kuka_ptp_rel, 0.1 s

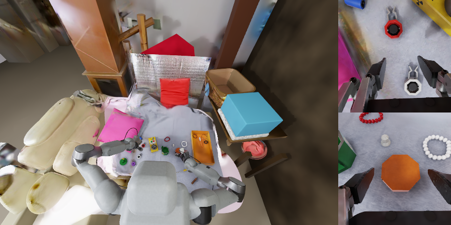R joints -32 37 -42 100 70 -13 29, 506 -151 45, 67 23 -71, 33 -94 0, 87. L joints -21 -38 92 -91 -103 33 -16, 499 262 54, 24 -10 -96, -42 -91 -1, 52. Camera -60 -49 1330, 65 2 -76, 5 -100 2

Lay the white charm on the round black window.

R: GRIP(87.5)
L: PTP_REL {A1 -0.68, A2 2.45, A3 0.97, A4 -2.97, A5 2.14, A6 0.08, A7 0.49}
L: GRIP(54.5)
